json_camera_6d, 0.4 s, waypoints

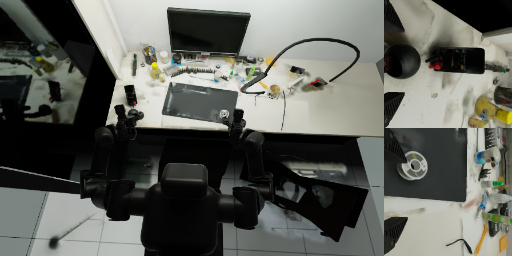R 259 -60 1226, 9 -39 92, 99 13 -4, 87. L -370 -86 1206, -12 -36 93, 99 -16 7, 93. Camera 1170, 2 -37 -93
{"right": {"position": [0.259, -0.060, 1.226], "rotation": [0.103, -0.912, -0.397, 0.991, 0.128, -0.038], "gripper": 0.087}, "left": {"position": [-0.370, -0.086, 1.206], "rotation": [-0.120, -0.922, -0.369, 0.986, -0.155, 0.067], "gripper": 0.093}}

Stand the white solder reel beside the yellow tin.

{"right": {"position": [0.230, -0.075, 1.235], "rotation": [0.068, -0.923, -0.380, 0.997, 0.079, -0.014], "gripper": 0.088}, "left": {"position": [-0.370, -0.084, 1.190], "rotation": [-0.115, -0.922, -0.371, 0.986, -0.151, 0.071], "gripper": 0.093}}
